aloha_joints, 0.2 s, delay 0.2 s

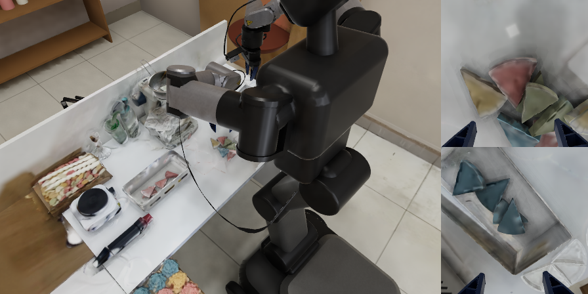R joints -84 -62 88 -80 84 -69 64, 430 -261 166, 0 0 -100, 89 -45 0, 42. L joints -83 29 -92 -88 -102 -68 -128, 327 13 83, 0 0 -100, -68 -73 0, 56. Camera -276 610 1011, 45 -44 -77, -70 -72 0
[-1.447, 0.500, -1.601, -1.533, -1.783, -1.179, -2.230, 0.55, -1.475, -1.074, 1.539, -1.399, 1.471, -1.206, 1.121, 0.41]

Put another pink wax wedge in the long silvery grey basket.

[-1.410, 0.426, -1.613, -1.391, -1.788, -1.149, -2.199, 0.56, -1.475, -1.074, 1.539, -1.399, 1.471, -1.206, 1.121, 0.41]
